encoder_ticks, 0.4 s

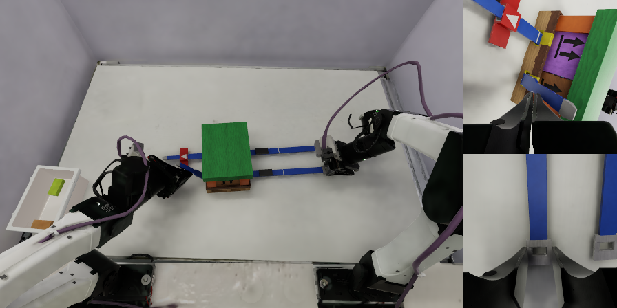R joints -8 109 66 -54 -33 -106, 312 -284 22, -2 57 -82, 100 9 3, 28. L joints -28 62 20 5 -1 -72, 262 137 85, 72 -35 -60, 37 -53 76, 0. Camera 9 3 706, 45 1 -89, 2 -100 -1
1951,3285,2794,1437,1671,843,28,1725,2757,2276,2105,2031,1229,0

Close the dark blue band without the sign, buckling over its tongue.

1968,3247,2839,1354,1743,882,22,1568,2831,2289,2214,1792,1102,0
